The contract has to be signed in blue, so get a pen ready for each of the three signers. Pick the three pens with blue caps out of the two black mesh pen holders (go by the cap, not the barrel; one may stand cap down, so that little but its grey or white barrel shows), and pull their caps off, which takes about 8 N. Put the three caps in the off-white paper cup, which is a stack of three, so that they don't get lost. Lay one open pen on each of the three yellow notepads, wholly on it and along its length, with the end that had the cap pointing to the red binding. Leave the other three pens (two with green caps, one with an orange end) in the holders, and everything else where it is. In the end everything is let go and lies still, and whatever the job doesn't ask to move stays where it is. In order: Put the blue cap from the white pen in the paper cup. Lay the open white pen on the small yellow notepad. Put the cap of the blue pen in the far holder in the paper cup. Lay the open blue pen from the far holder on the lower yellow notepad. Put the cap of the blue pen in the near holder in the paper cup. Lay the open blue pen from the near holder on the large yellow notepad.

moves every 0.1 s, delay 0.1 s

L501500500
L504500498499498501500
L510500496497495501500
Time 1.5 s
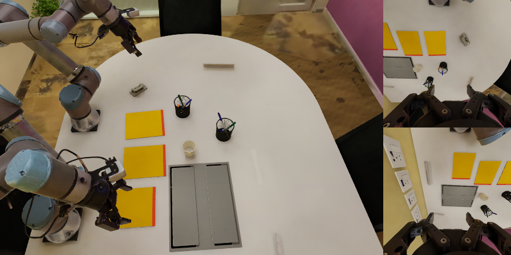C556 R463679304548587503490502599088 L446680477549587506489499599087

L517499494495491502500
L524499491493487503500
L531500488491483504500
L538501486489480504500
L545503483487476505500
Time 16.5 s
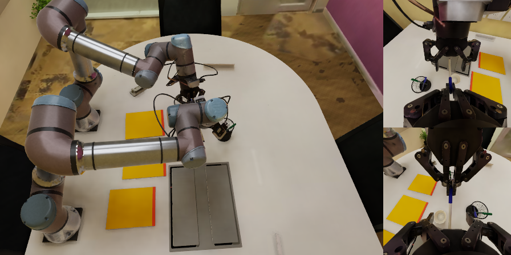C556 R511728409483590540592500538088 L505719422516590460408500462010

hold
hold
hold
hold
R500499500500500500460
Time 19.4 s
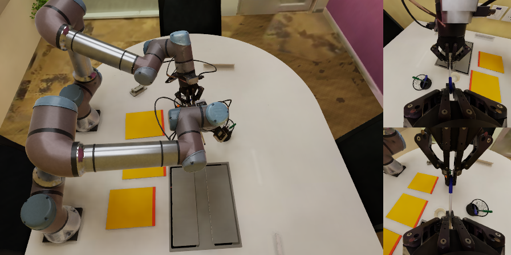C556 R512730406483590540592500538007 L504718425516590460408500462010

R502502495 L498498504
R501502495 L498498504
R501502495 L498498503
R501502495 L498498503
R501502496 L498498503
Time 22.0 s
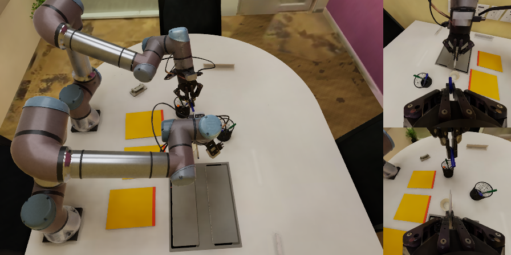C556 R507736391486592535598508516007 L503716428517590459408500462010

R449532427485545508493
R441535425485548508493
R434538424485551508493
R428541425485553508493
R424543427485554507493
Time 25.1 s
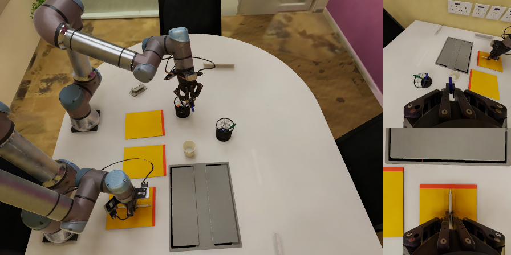C556 R441782332501600500509500400007 L503716428516590460408500462010

R499504501
R499502501
hold
hold
hold
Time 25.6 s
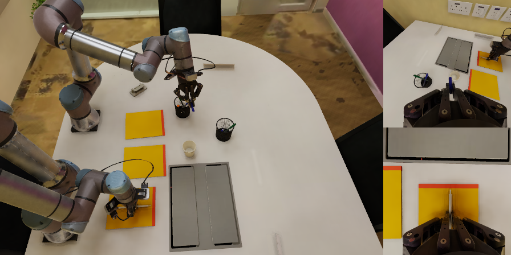C556 R441783332500600500509500400007 L503716428516590460408500462010

hold
L501513492504500503490
L501544475512499508490
L500583454523499513490
L496613436533499515490
L496597446529500512490
L492597445531501510490
L491577456526502506490
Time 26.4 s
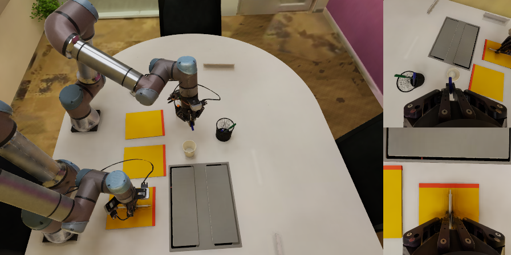C556 R441783333500600500509500400007 L502739415505598481408497461010

L493555468519501504490
L495535480512501502490
L497518489507500501490
L499509494503500500490
L500504497
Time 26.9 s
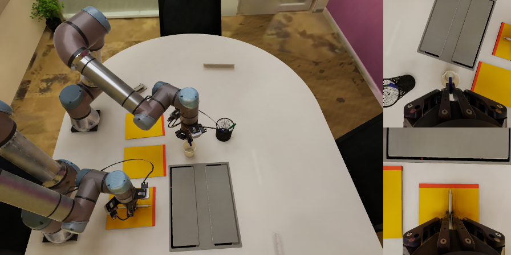C556 R441783333500600500509500400007 L500755406500600499408499462010

L501501498
L501500499
hold
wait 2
L500514500
L499540500
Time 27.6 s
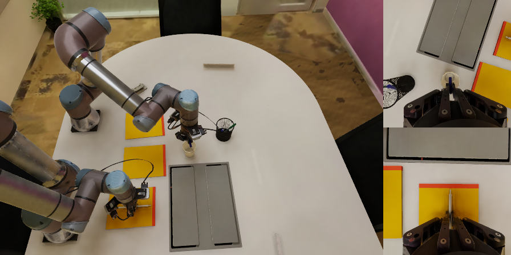C556 R441783333500600500509500400007 L500756405500600500408500462010

L498553501
L497548501
L497534501
L497520501
L498511501
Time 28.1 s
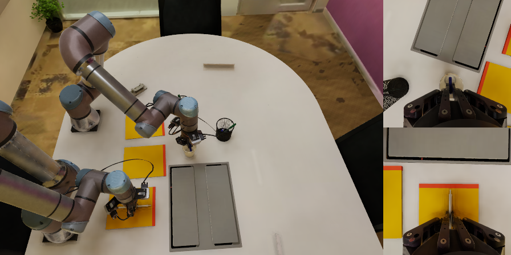C556 R441783332500600500509500400007 L500767405500600500408500461010

L498506501
L498503501
hold
hold
hold
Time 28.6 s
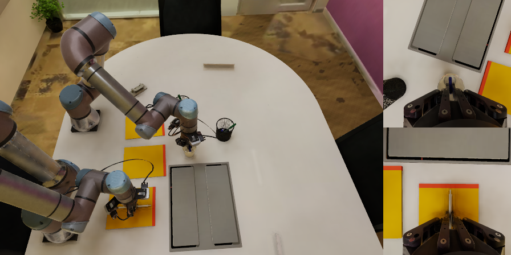C556 R441783332500600500509500400007 L500770405500600500408500461010

L501498500
L501498500
L501498500
L501498499
L501498499
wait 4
R500500500500500500521 L500500500500500500516
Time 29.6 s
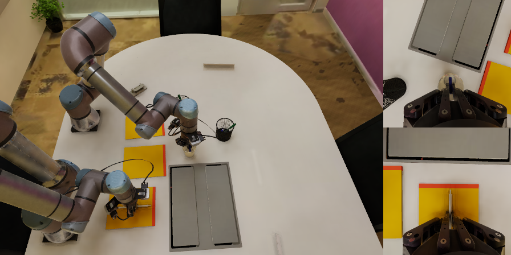C556 R441783332500600500509500400007 L500769405500600500408500461010

R500500500500501500521 L500500500500500500516
R500500500500500500521 L500500500500500500516
R500500500500500500521 L500500500500500500516
R500494500500500500510 L500494500500500500507
R500488500 L500488500
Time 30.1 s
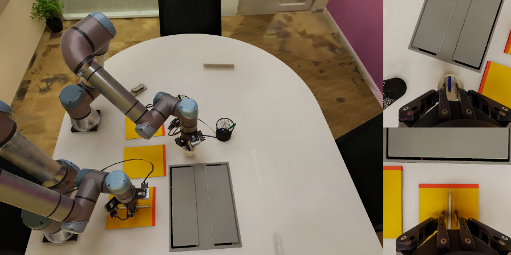C556 R441783333500600500508500400028 L500769405500600500408500462026

R501482500 L500483500
R501478499 L500479500
R501476499 L500477500
R501476499 L500476500
R501475500 L500475500
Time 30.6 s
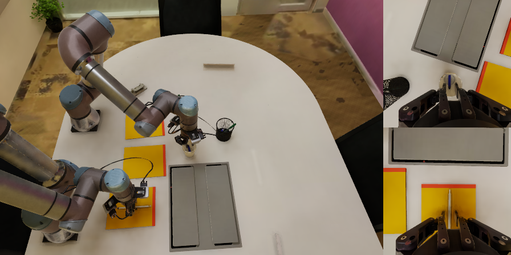C556 R441778332500600500508500400029 L500764405500600500408500462026

R501477500 L500477501
R501483500 L500483501
R501488500 L500489501
R501493500 L500494501
R501496500 L500497500
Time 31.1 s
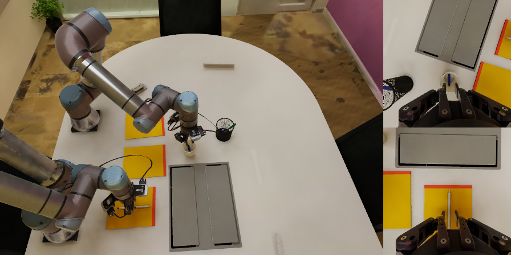C556 R441773332500600500508500400029 L500758405500600500408500462026

R501498500
hold
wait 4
L497495503499499499500
L490477510495495497500
L479453520489490493500
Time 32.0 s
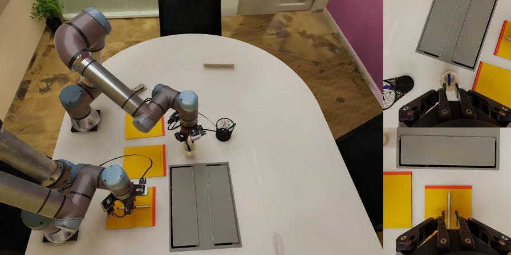C556 R441772332500600500508500400029 L500757405500600500408500461026

L466428531483485490500
L453410540477481486500
L442403545474479485500
L436407546473479484500
L437421542475481486500
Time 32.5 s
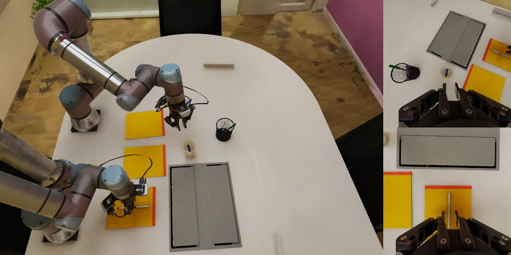C556 R441772332500600500508500400029 L489736414513598483415502447026

L448441533480486489500
L463463522487490493500
L478479513492494496500
L488490507496497498500
L494496503
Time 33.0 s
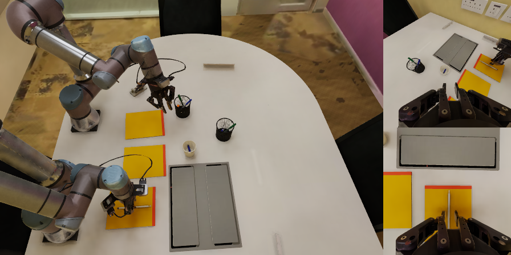C556 R441772332500600500508500400029 L475719423527591468423500436026

L497498502
hold
hold
hold
hold
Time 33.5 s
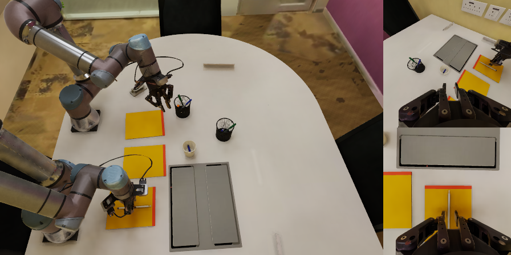C556 R441772332500600500508500400029 L474718424528590467424500435026

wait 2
R502498500
R509495501500498501500
R520489502500496500500
R534481504500492500500
R548474507500489500500
R562468510500485500500
R574463515500482500500
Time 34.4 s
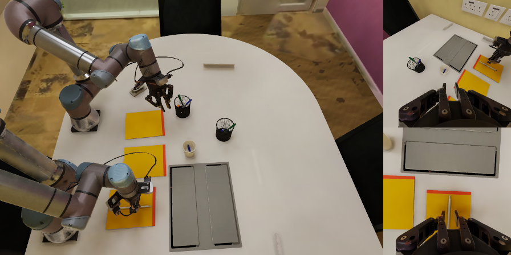C556 R448768333500600500514500401029 L474718424528590467424500435026

R586460521500480500500
R595458528500477500500
R603457536500475500500
R608458545500473500500
R611461554500472500500
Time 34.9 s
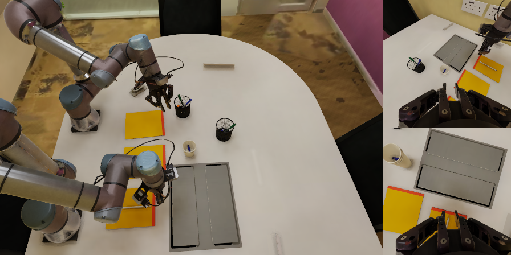C556 R474756340500600500535500406029 L474718424528590467424500435026

R585471544500478500500
R585474551500478500500
R584477559500477500500
R589479571500474500500
R591482582500472500500
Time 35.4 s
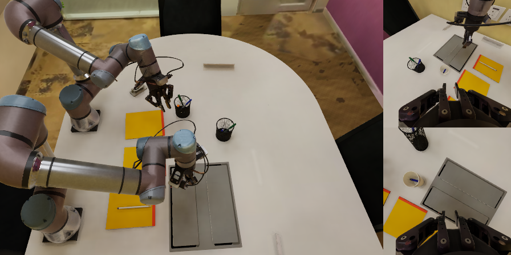C556 R502747356499600500557500418029 L474718424528590467424500435026

R587486590500471500500
R580491594501470500500
R571495597501471500500
R561500596501472500500
R551503594500474499500
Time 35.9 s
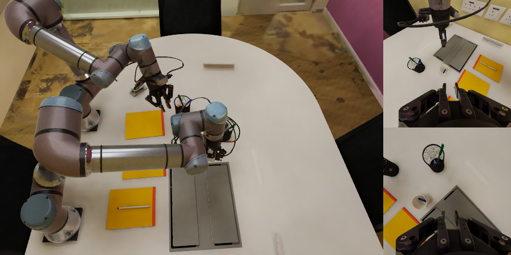C556 R527743383499600500579500439029 L474718424528590467424500435026

R541506589500476499500
R532508582500478499500
R524509573500481500500
R517509562500484500500
R511508550500487500500
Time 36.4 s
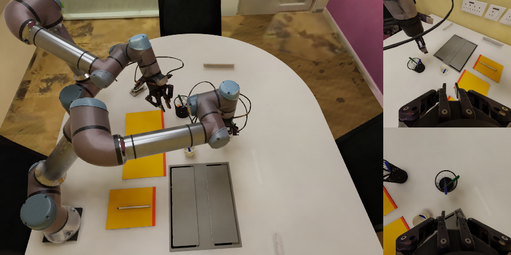C556 R539745409500600500592500460029 L474718424528590467424500435026

R507506536500490500500
R504504523500494500500
R503503513500496500500
R502501507
R501501504
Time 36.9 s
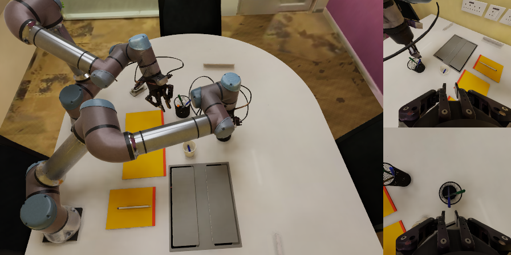C556 R541746419500600500595500469029 L474718424528590467424500435026

R501500502
hold
hold
hold
hold
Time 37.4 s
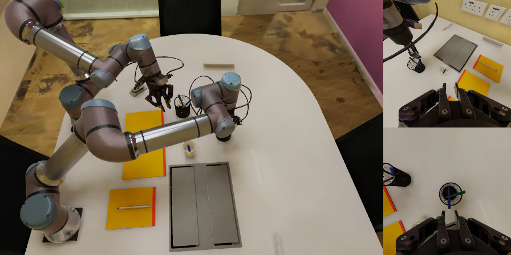C556 R541747420500600500595500469029 L474718424528590467424500435026

R501513504
R503538510500499500500
R504550513
R503545512
R502532508
R501519505
R500510502
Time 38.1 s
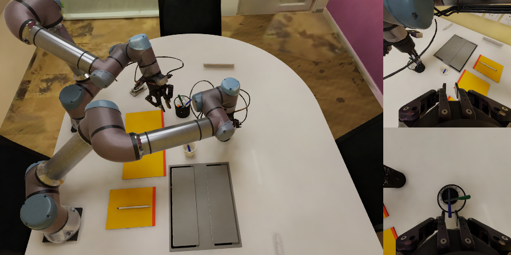C556 R542757423500600500596500471029 L474718424528590467424500435026

R500505501
R500503500
hold
hold
hold
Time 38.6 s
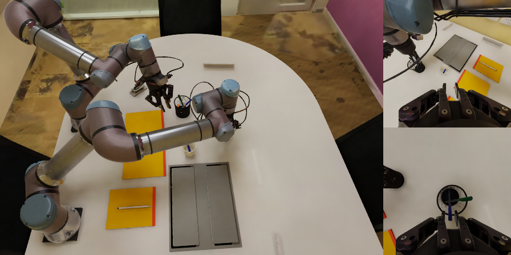C556 R542760423500600500596500470029 L474718424528590467424500435026

hold
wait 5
R500498500500500500472
R500498500500500500472
R500498500500500500472
hold
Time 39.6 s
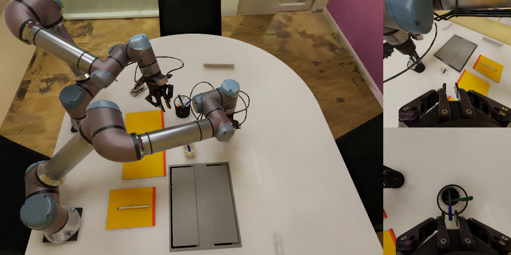C556 R542760423499600500596500470021 L474718424528590467424500435026

R500499500500500500487
R500499500500500500492
R500500500500500500492
R500500500500500500492
hold
R499480489
R492435465
R483392441
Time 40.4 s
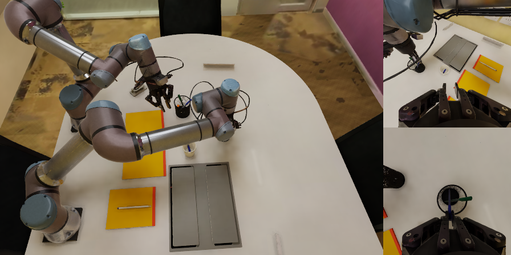C556 R542758422500600500596500470009 L474718424528590467424500435026

R483402446
R480407447
R484438464
R489462476
R493480487
